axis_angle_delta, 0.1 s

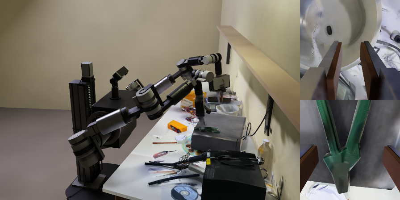R 619 -69 135, 17 1 -98, 7 -100 1, 56. L 690 341 143, 14 -3 -99, -72 -69 -8, 16. Base. Head 1 43. Camera 760 -1687 866, -25 91 -34, 96 27 0

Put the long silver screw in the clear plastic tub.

right position: -2.4 -1.5 3.5; gripper: 5.6
left position: 0.0 0.0 0.0; rotation: -0.18 -0.28 0.94 0.1
base: 0.0 0.0 0.0
head: -0.1 -0.1
